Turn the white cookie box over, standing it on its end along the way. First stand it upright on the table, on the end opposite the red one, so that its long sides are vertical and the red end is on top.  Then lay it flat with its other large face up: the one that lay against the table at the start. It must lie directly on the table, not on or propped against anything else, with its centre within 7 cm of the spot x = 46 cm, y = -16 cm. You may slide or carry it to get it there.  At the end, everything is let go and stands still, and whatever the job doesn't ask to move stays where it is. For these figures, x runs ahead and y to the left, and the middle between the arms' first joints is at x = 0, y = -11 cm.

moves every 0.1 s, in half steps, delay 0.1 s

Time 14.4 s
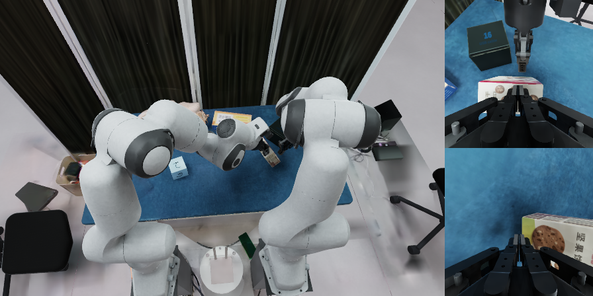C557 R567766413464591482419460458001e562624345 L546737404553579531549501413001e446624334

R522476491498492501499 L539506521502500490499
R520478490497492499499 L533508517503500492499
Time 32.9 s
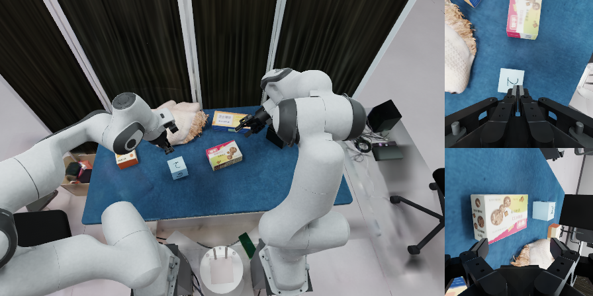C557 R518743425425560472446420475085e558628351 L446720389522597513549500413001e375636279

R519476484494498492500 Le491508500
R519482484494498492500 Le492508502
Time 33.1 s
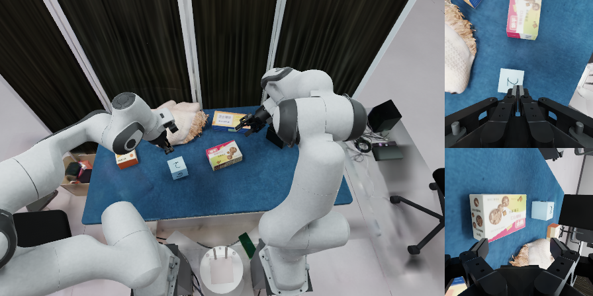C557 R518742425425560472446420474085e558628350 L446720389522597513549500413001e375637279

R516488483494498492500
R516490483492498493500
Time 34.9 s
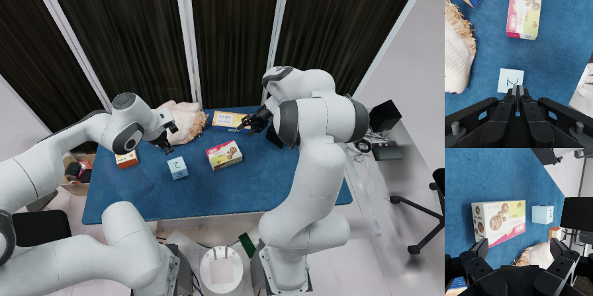C557 R520740422427561469443421477085e558626349 L446720389522597513549500413001e374637279

hold
hold
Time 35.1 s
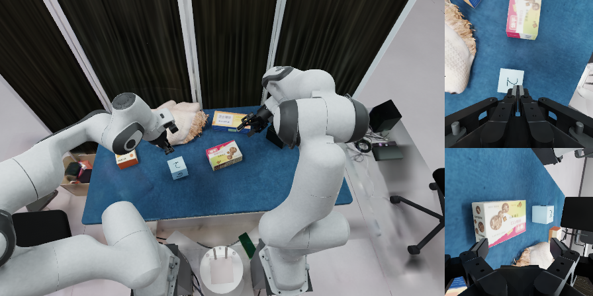C557 R520740423427562469443421477085e558626349 L446720389522597513549500413001e374637279

hold
hold
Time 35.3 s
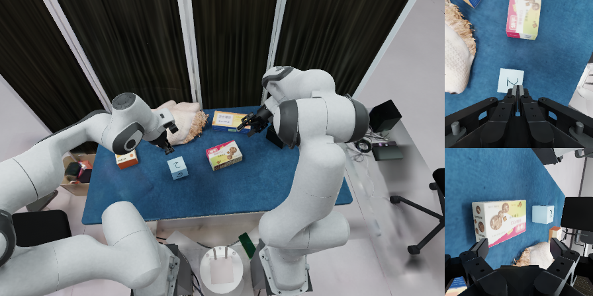C557 R520740423427562469443421477085e558626349 L447720389522597512549500413001e374637279

hold
hold
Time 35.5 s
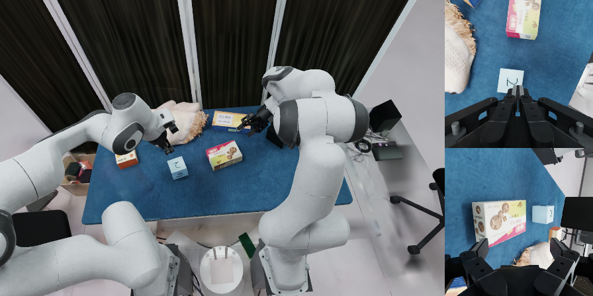C557 R520740423427562469443421477085e558626349 L447720389522597512549500413001e374637279

hold
hold
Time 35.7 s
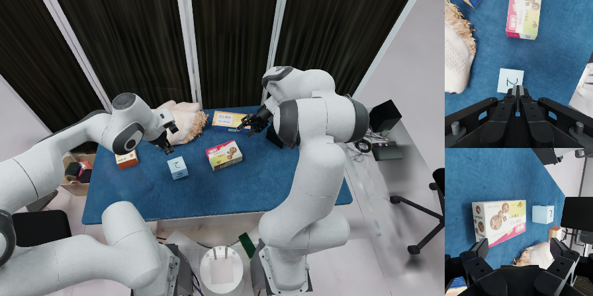C557 R520740423427562469443421477085e558626349 L447720389522597512549500413001e374637279

hold
hold
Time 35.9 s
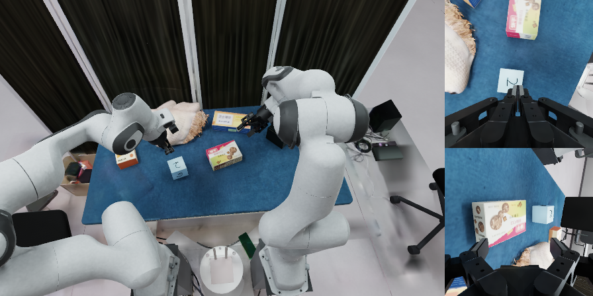C557 R520740423427562469443421477085e558626349 L447720389522597512549500413001e374637279

hold
hold
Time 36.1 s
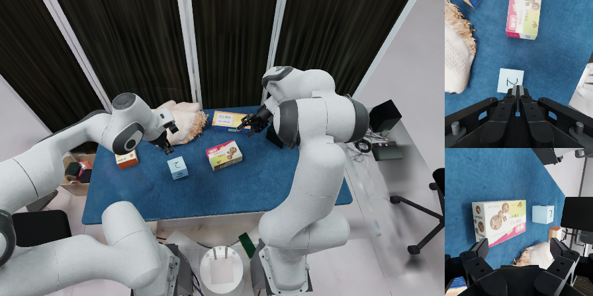C557 R520740423427562469443421477085e558626349 L447720389522597512549500413001e374637279

done
